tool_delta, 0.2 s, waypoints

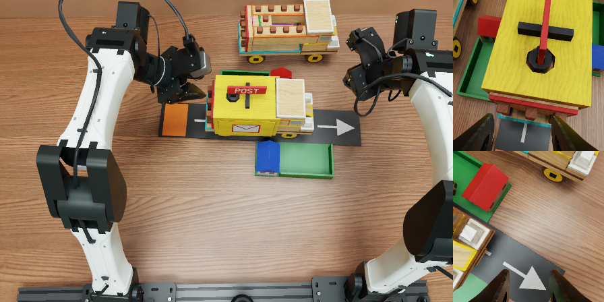R 279 721 428, -23 87 44, 88 0 47, 31. L -54 718 407, 72 69 10, 13 1 -99, 44. Camera 908, 1 94 34, 100 -1 0

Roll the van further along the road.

R500500500500500500500 L447502514509512492456
